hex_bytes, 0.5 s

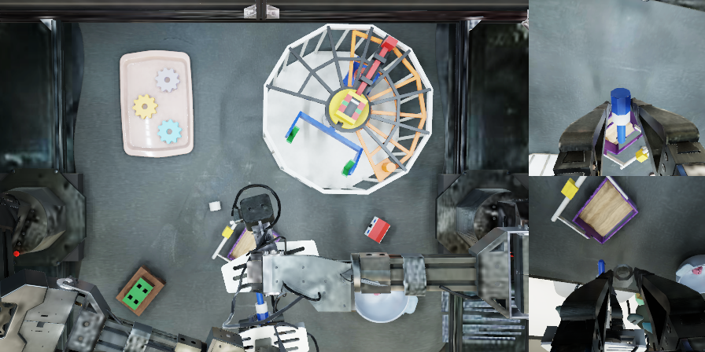R 18 729 -184, 0 98 -19, 97 5 25, 21. L 4 796 -300, -1 100 0, -99 -1 -17, 22. Camera 897, 1 100 -3, 100 -1 0

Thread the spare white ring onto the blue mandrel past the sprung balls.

8807269D77BB6A889BD2F800800800800800800FFF
